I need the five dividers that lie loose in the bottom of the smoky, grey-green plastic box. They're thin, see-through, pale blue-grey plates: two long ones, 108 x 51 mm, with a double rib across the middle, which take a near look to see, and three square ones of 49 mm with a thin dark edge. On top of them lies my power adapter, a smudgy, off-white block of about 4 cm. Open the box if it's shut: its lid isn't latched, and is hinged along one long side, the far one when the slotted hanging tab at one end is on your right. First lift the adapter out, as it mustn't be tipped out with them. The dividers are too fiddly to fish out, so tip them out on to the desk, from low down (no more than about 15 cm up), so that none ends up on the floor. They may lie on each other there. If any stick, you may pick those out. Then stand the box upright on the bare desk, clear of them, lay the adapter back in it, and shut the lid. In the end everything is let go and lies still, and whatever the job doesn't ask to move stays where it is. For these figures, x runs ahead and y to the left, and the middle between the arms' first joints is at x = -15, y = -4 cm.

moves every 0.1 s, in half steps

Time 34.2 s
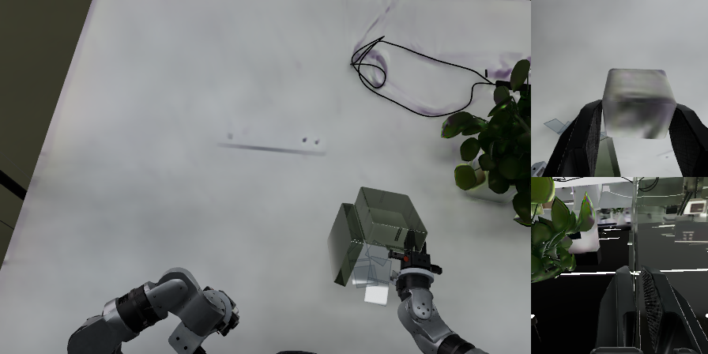C565 R581721326518517597402492519008e590689248 L483719282514598515428499570043e440675264

R500496496461522513493
R493520493455522518493
R495534492455522520493
R497534492457522520493
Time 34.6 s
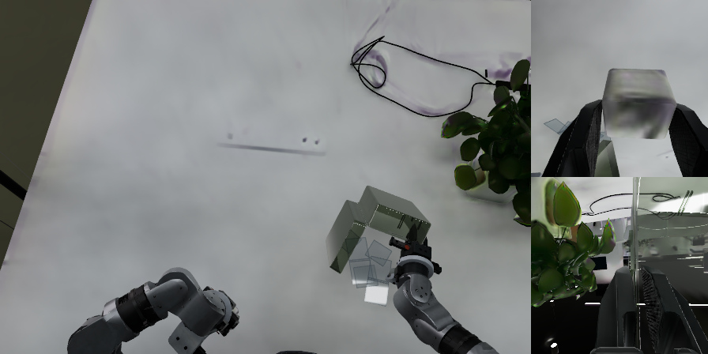C565 R581721325528541587407489535008e589684250 L483719282514598515428499570043e440675264

R496536494460522521493
R498538494460522521493
R500538496462524521493
R500540496462524523493
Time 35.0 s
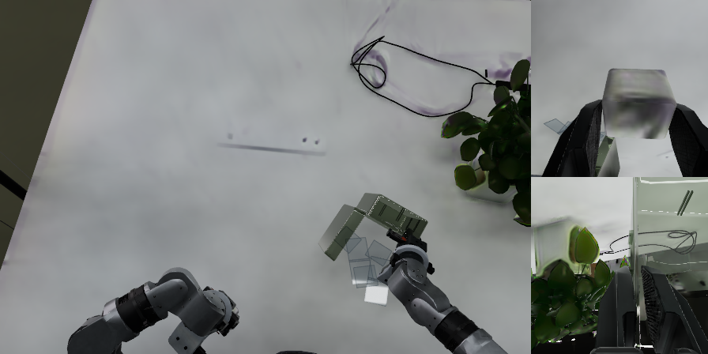C565 R580726325532560574413487548008e588683253 L483719282514598515428499570043e440675264

R498540496464524525493
R500538496466524527493
R493526493468524527493
R489514491468524529493
